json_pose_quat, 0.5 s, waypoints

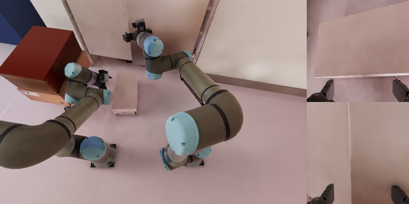R 579 68 435, 85 33 -42, 36 -93 0, 87. L 419 242 155, 32 -38 -87, -94 1 -34, 88. Camera -189 -9 1041, 48 -3 -88, -2 -100 2
{"right": {"position": [0.579, 0.068, 0.435], "rotation": [0.099, -0.828, -0.156, -0.529], "gripper": 0.087}, "left": {"position": [0.419, 0.242, 0.155], "rotation": [0.012, 0.657, -0.710, 0.254], "gripper": 0.088}}

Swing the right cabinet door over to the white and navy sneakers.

{"right": {"position": [0.591, 0.066, 0.435], "rotation": [0.111, -0.825, -0.170, -0.528], "gripper": 0.088}, "left": {"rotation": [0.012, 0.657, -0.710, 0.253]}}
